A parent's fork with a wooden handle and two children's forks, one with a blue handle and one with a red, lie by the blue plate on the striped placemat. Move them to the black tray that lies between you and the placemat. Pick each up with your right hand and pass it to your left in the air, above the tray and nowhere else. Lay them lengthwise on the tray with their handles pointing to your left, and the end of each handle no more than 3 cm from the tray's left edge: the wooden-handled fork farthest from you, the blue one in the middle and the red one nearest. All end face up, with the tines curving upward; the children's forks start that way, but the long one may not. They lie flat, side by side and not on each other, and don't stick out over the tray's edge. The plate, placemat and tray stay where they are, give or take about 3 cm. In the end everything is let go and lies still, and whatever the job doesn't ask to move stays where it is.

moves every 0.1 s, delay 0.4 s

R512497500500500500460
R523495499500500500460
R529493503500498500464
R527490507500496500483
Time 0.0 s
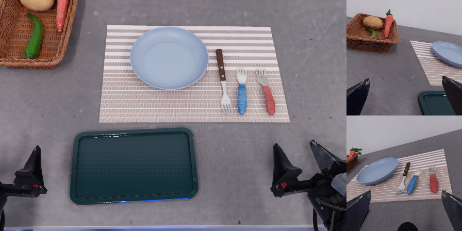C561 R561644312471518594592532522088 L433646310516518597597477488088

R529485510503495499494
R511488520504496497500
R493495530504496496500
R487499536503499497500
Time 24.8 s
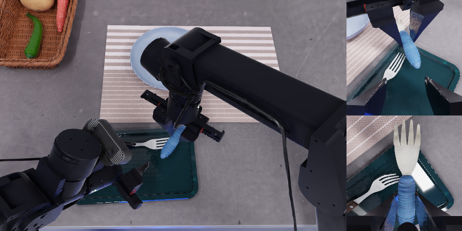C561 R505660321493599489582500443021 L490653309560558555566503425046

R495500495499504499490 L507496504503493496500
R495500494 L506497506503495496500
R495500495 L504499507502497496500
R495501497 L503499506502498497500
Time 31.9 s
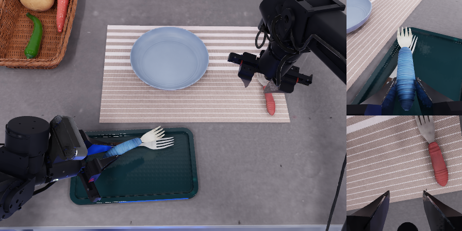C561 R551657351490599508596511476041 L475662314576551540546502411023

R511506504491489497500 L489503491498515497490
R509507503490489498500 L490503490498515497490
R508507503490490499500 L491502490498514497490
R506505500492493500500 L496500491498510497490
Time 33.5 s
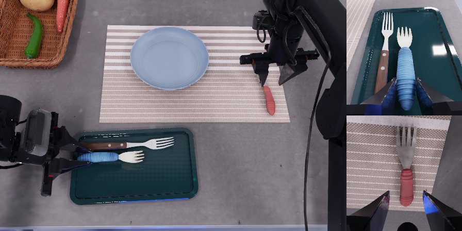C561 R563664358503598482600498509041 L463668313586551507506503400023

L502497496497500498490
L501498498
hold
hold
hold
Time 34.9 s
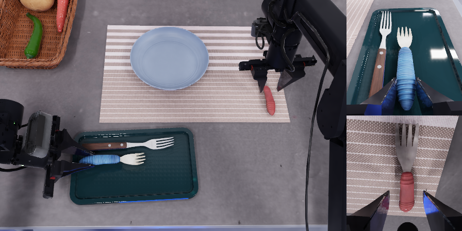C561 R563669356503598480600499509041 L463671312587548506507500400023

R500503501 L500503500500500500509
R500504500 L500502500
R500506500 L500502499
R500504500 L500502499
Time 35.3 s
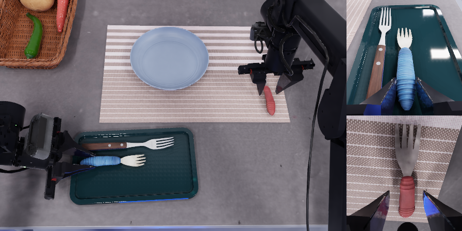C561 R563672356503598480600499510041 L464672312588548506507500400028

R500500501501500500460 L500502499
R500497501501500500460
R500498501501500500473
R500498501501500500483
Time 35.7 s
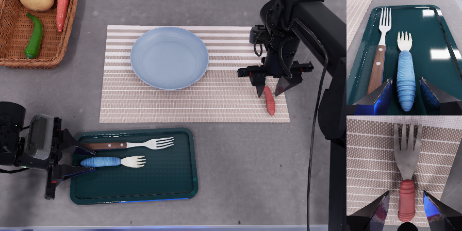C561 R563674356503598480600499510041 L464673312588548506507500400033

R501498501501500499483
R501498501501500499483
R500498501
R501498501
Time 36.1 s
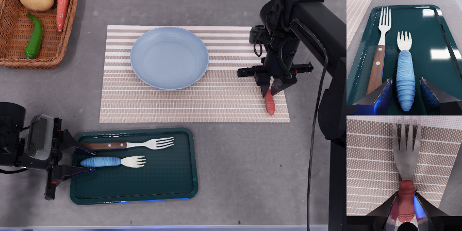C561 R563674356502598481600500510018 L464673312588548506507500400033

hold
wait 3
R500492500 L497495500
R500483500 L494490500
R493473496500501500490 L493486500
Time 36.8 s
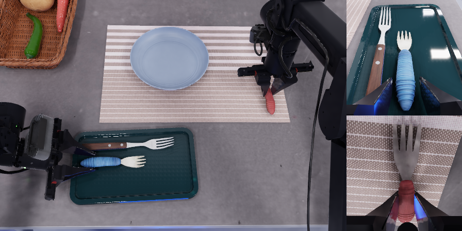C561 R563673356503598481600499510018 L464673312588548506507500400033

R486467491500503500490 L493485500
R487475491499503500490 L496489499
R479485488499506501490 L498490499
R472492483498510501490 L500489500
R468492482498512501490 L501487501
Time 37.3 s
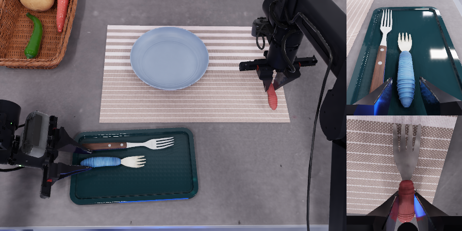C561 R562666356503598483600499509018 L462670312587548506507499400033

R463495482499512501490 L503488501
R464498481499514501490 L504488500
R466500482500514501490 L505489500500499500500
R466500483500515501490 L506489501500498501513
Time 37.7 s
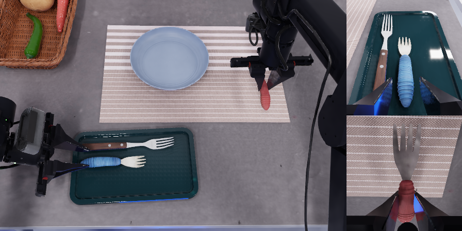C561 R554660351502598482600499502018 L461666312587548506507499400033

R465500484500515501490 L507490502500498501513
R466500483500515501490 L506491502500498501507
R466500483500515501490 L507491502
R465500483500515500490 L508491502500498501500
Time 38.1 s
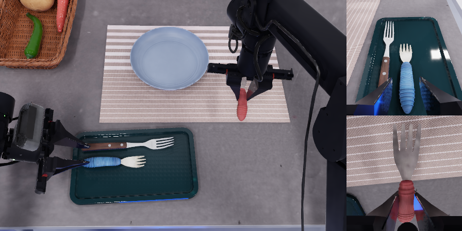C561 R540659343498598481599499486018 L463662312587549507508500400038

R468500484499514500490 L507491503501498501500
R470500484499516500490 L509490504501497502500
R472500485499519501490 L511490503501496502500
R474500487500521501490 L512489504501495502500
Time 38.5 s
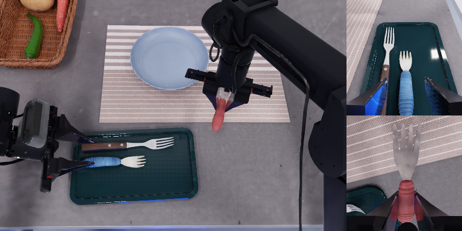C561 R527659336494598482595500470018 L466660313586550507509499400045

R476500488500521501490 L512489505501495503500
R479500490500521500490 L513489505501495503500
R481500491499521500490 L513490505501494503500
R482501491499521500490 L513489506501494502500
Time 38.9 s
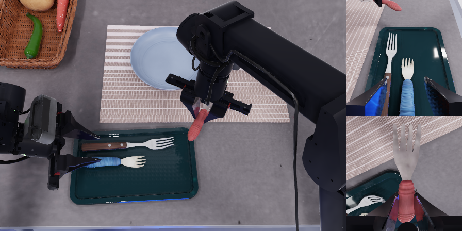C561 R518658330491598483589500454018 L469657313585552510512500401045

R482501491499520500490 L513490506501495502500
R484500492499520500490 L513490506501495502500
R485500492500521500490 L513489506502496501500
R487500493500521500490 L513489506503496501500
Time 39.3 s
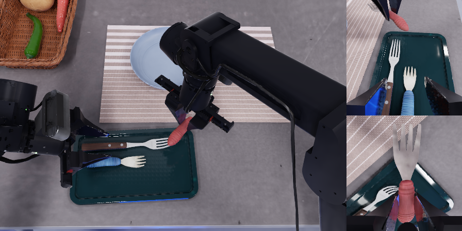C561 R510658326487598486575501434018 L474654314582555515518500402045

R487501494500521500490 L514490507503497501500
R489501495500520500490 L513492507502497501500
R491501496500519500490 L512494507502497500500
R495501498500514499490 L508497505
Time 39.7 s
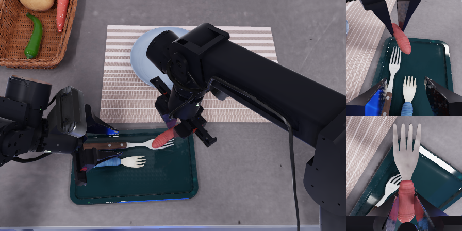C561 R504658323483598489558501419018 L479652314580558518522500402045

R496501499500511499490 L506498506
R496501498500509499490 L506499506
R495501497500509499490 L506499505
R495501496500506499490 L506500505
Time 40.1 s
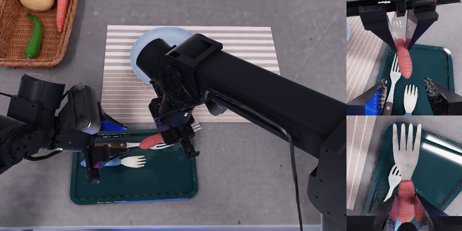C561 R499658321480598493539501408018 L483651315578559520524500403045

R496501496500504499490 L506502505
R497501497 L504502505
L502499504
L501497504
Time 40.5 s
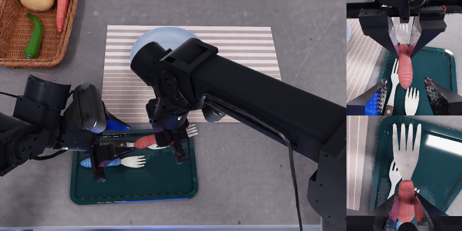C561 R496658320479598495528501404018 L485652316578559521525500403045

R502501501 L501497503
R502501501 L501497503
L501497503
L501498502
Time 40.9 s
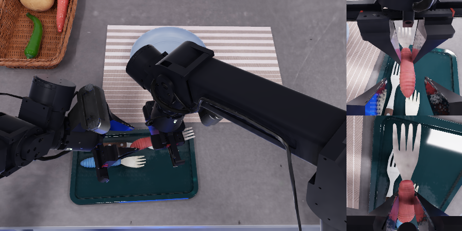C561 R495658319479598495527501404018 L486653317578559521525501403045

L501498501
hold
hold
hold
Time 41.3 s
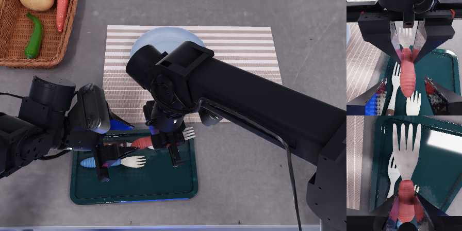C561 R496658319480598496527502404018 L486653317578559522526501403045

L503503500
L507507500
L508510500
L507511500
L504507501
L503506501
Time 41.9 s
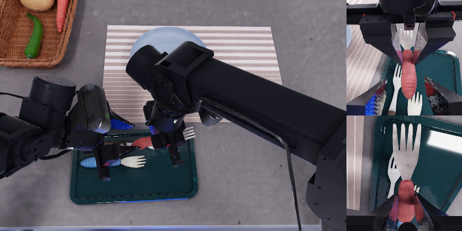C561 R496658319480598496526502404018 L487653318578558522526502403045

L503507501
L503508500
L503508500
L503508501
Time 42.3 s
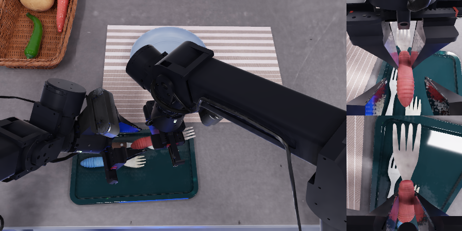C561 R496658319480598496526502404018 L489656318578558522525503403045

L502507501500500501460
L501505500500500501460
L501503500500500500469
L500502500500500500479
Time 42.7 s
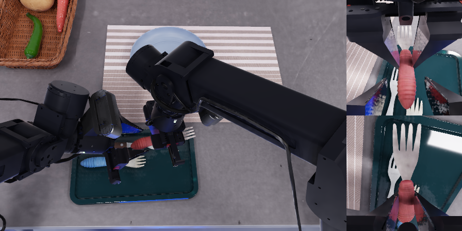C561 R496658319480598496526502404018 L490658318578558522526502403045

L500502500500500500479
L500502499499500501479
L500502500
L499502500
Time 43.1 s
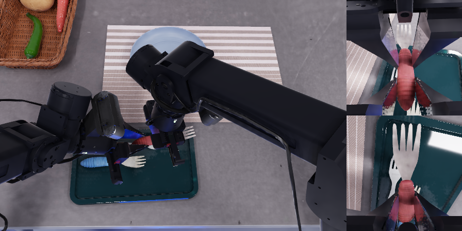C561 R496658319480598497526502404018 L491659318578558523526503403022

R499500498 L499502500
R499500498 L499502499
hold
hold
hold
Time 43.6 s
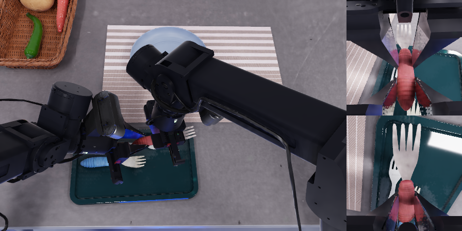C561 R496658319480598496526502403018 L491659318578559522526502403022

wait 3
R499499500500500500525
R499499500500500500525
R500500501500500500520
R502500503 L502497500
R502500503 L502497500
R502501502 L502497500
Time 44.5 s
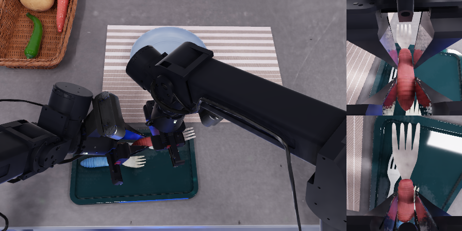C561 R495658319480598496526501404030 L491660318577560522526502403022

R502501501 L502497500
R503492501 L501498499
R504484500
R507479500 L491500495
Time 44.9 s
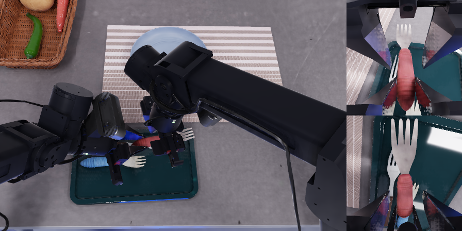C561 R495658319479598496527501404041 L490660318577560522526502404022

R510478499 L481501489
R513482499 L475502486
R515485499 L474503485500501500490
R516488499500499499529 L476503486500503500490
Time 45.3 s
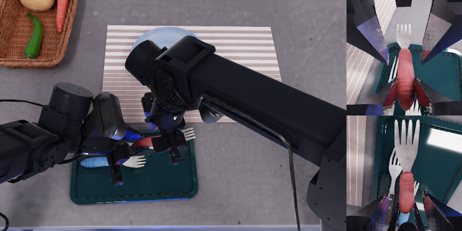C561 R496653319479598496526501403041 L490660317578559522526502403022

R516489499500499500529 L479502487500504499490
R516491498500499500517 L481502487500505499490
R515493498 L482503487500505499490
R514495498 L483503487500506499490
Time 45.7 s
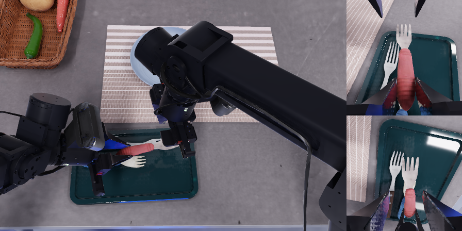C561 R500648319480598496526501403047 L482660313578559522526502403022

R513496498 L484502487499507499490
R513496497 L486502488499507499490
R512496497 L487502488499508499490
R511496497 L488503489499507499490
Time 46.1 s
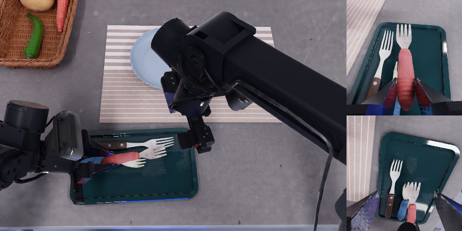C561 R506644320480598497525502403069 L475661309580558518522501402022

R510496498 L488504489499507499490
R509497498 L489504490499506499490
R508498498 L491504490499505499490
R505499497 L495502492499503499490
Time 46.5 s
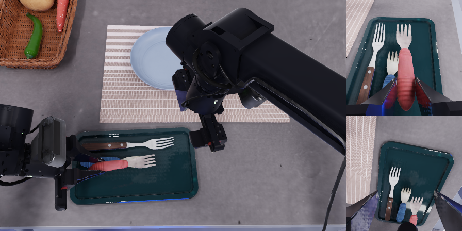C561 R511642320480598497526502403069 L469662305581557512514501401022

R504498497 L496502493
R505498498 L496504494499502499490
R505498498 L496504493
R503499498 L497506494
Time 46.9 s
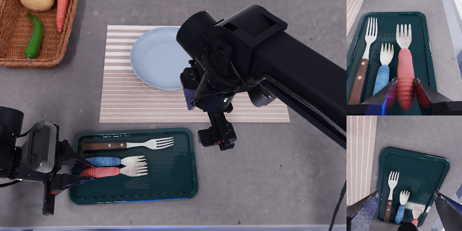C561 R515641320480598497526502403069 L466663303582557508509501400022

R501500498 L498506495
L499506496
R499500498 L500502497
R499500498 L500500497
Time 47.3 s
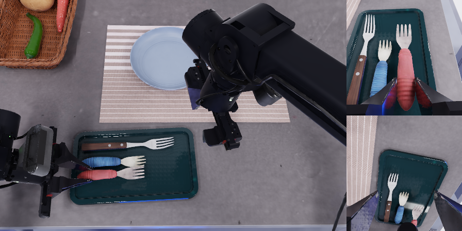C561 R516641320480598497526502403069 L464665302582556507507502400022

L500500496
L500500496
L500499497
L501499498
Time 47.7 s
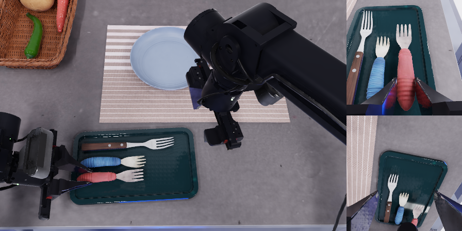C561 R517641320480598497526502403069 L464667301582556506507501400022

hold
hold
hold
L500504499
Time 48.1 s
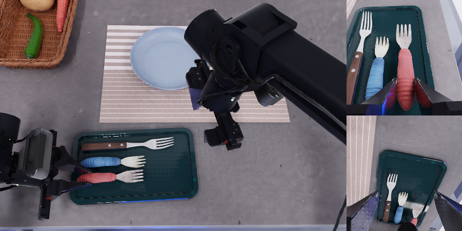C561 R517641319480598496526502403069 L464666301583556506507501400022

L500508499
L499510500
L499509502
L500506502
L500505501
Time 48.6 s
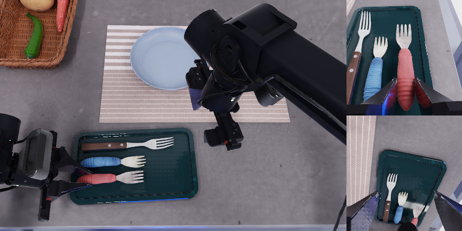C561 R517641319480598496526502403069 L464667300583556505507500400022

L500507501
L500506501
L500505501
L500505501
